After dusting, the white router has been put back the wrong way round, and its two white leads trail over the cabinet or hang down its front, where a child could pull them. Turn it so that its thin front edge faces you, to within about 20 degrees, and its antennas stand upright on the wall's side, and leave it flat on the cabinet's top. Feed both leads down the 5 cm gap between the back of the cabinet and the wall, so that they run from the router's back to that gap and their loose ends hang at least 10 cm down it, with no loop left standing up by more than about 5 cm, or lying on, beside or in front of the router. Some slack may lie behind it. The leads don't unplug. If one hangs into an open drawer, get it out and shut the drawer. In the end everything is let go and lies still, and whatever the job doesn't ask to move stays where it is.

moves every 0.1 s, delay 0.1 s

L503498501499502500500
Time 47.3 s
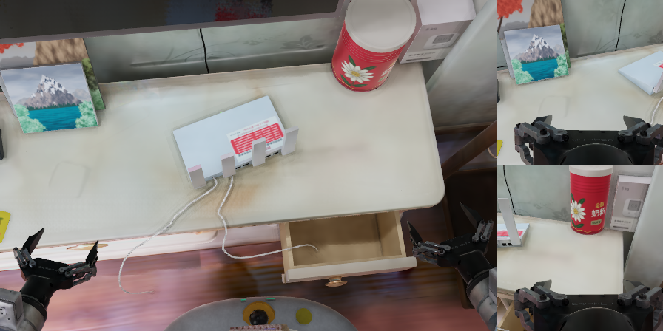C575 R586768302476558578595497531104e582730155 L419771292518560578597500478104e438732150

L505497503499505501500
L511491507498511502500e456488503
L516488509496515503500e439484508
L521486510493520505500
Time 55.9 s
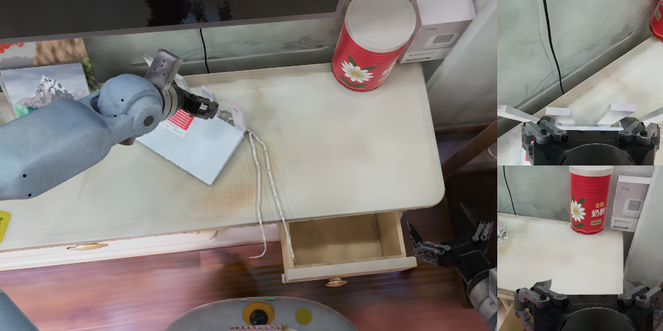C575 R586768302476558578595497531104e582730155 L475778364526587543587499451092e392676280

L480500505500478501490
L482499505500477500490
L485497506501477499490
L485498504501478500490e507500507
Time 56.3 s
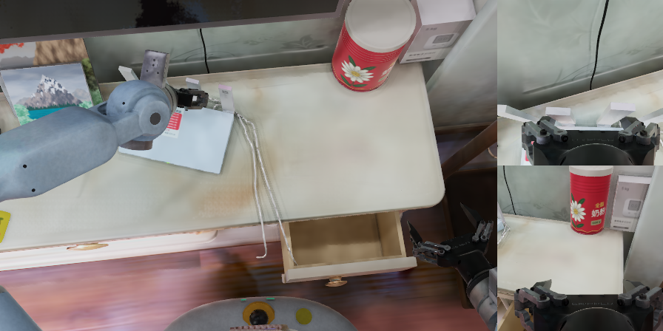C575 R586768302476558578595497531104e582730155 L466779367509587548598500483093e393676281

L487499503501480500490e508500508
L489499502501483500490
L492499502501488500490
L496499503501492500490
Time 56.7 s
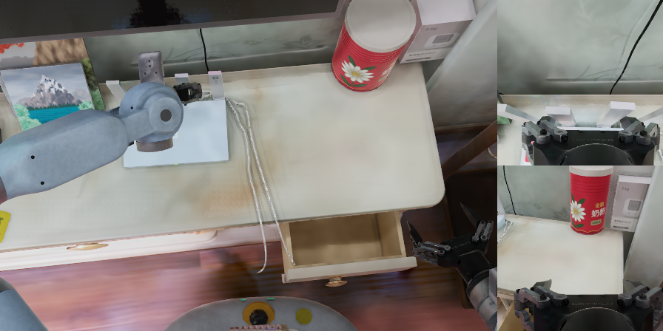C575 R586768302476558578595497531104e582730155 L460779367496587549600500509093e396677283

L499498503501496500490
L500498503
L500498503
L500498503
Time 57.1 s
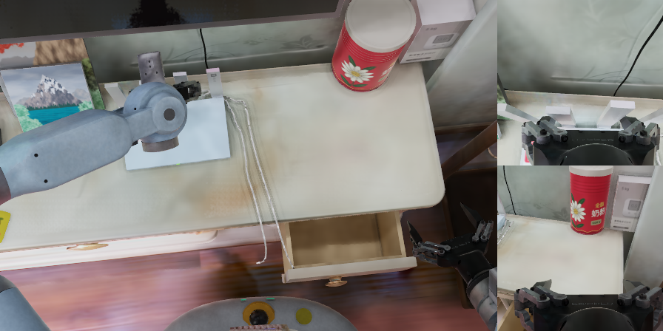C575 R586768302476558578595497531104e582730155 L460780367493587549599500514093e396677284

L500497503
L500498502
L500498501
L500498501
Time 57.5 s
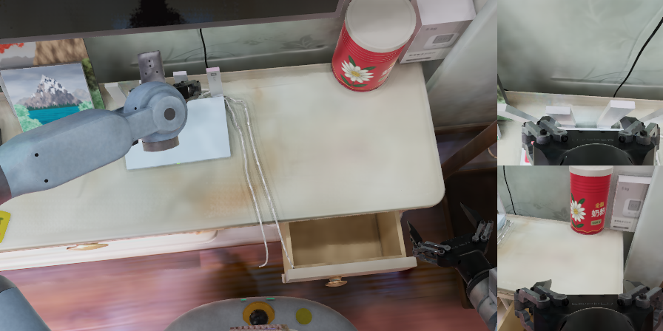C575 R586768302476558578595497531104e582730155 L460779367493587550599500514093e396677284

hold
hold
hold
hold
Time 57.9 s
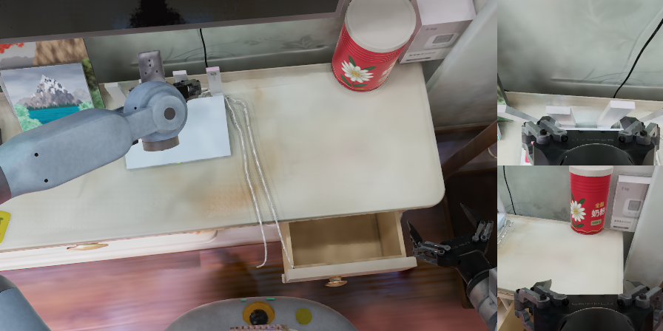C575 R586768302476558578595497531104e582730155 L460779368493586550599500514092e397677284

hold
hold
hold
R494500505498500499494 L500500500500500500514
R489500510495501499494 L500500500500500500512
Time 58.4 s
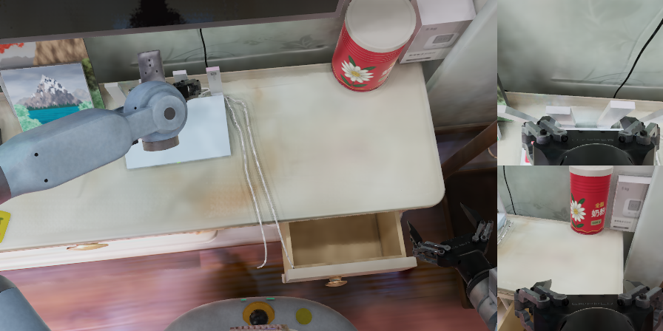C575 R586768302477559577595497530103e585729156 L460779368493586550599499514093e397677284

R472497523491501498479e601461536 L500500500500500500511
R461497532487501496483e663416583 L500503498
R447508530479499494472e669406639 L500500494
R438517529473500492481e644401696 L501497490
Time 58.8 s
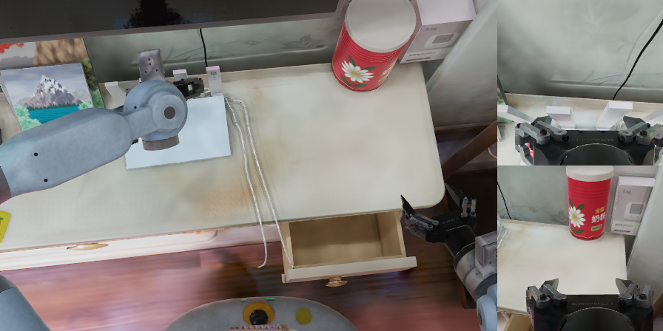C575 R578764314478564574596501527079e613721174 L460778368493586550599499515103e396677283

R433525516472501490481e598429704 L501488480
R438533502471502485490e545483684 L502481472500502500500
R453540484473503481492e505512652 L499477463504508499500
R453540476477503480500e476538627 L494476457507512498500
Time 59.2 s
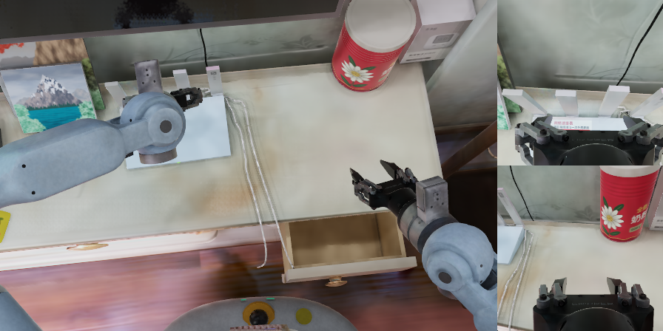C575 R554767322474574562596510527060e636715211 L459772360494585552599500512103e391675277

R443535473481500482500e454555612 L486479448509517498500
R430529473485498486500e447541613 L485478446511522498500
R425522478489496491500e452496627 L482480442511522498500
R431519482491497493500e453457629 L482479442511521498500
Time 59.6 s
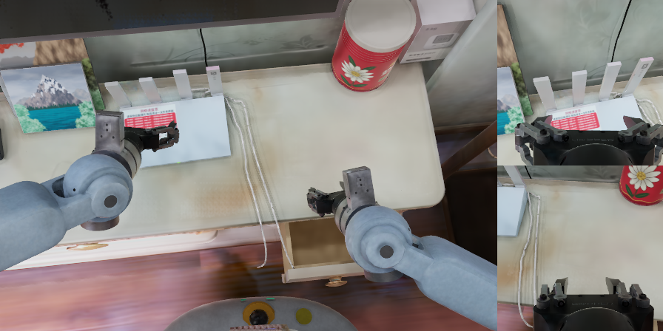C575 R534779314487589544598504522057e626727247 L452762343512576565599498485103e374674248

R445521488493499493495e448452609 L483481445511519497500
R452522491494500494495e442463584 L483481449510518497500
R471523498497500496500 L487488463507512498500
R485525501 L490492479504506498500
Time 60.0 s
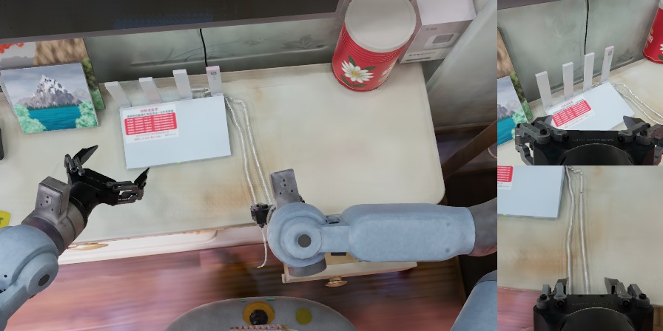C575 R510788308491594534597501523053e608715284 L444753322534563570590500456103e368683201

R495521499e489494510 L497496490502503499500
R499515497e493487512 L497499497
R502505503
R501502501
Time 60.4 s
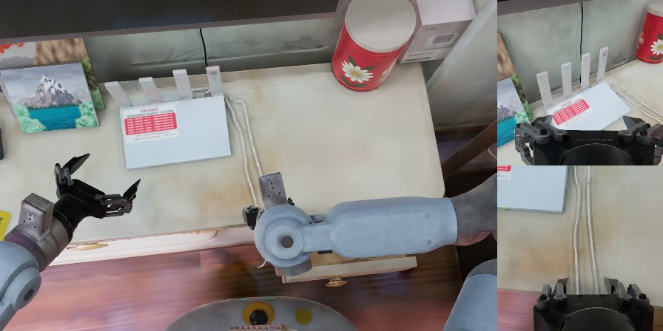C575 R509794308492594533598501522053e604714288 L443752320536562570589500454103e370685191

hold
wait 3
R499503500
R499505500500500499500
R500507499e493488510
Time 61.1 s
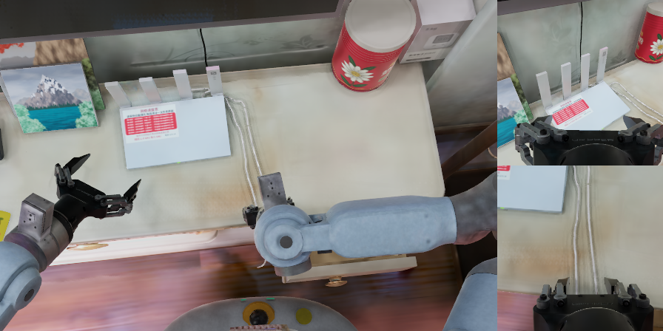C575 R509794309492594534597500522053e604712290 L443752319536562570589500454103e370685191

R501507499e494484511
R502503502
R501504500500500499495
R500506500499500500495e494489508
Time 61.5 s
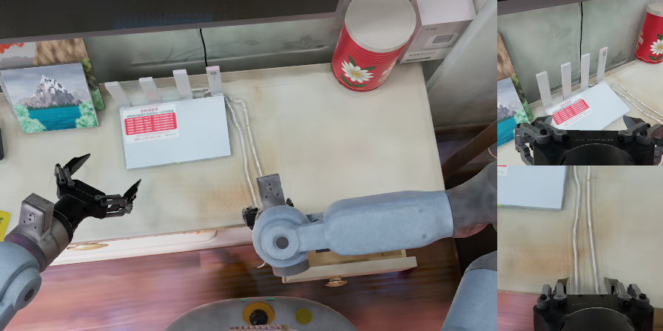C575 R509796308493594534598499522052e602709292 L443752319536562570589500454103e370685191

R500507500e494486509
R502504502
R501505500
R500506500e494492506
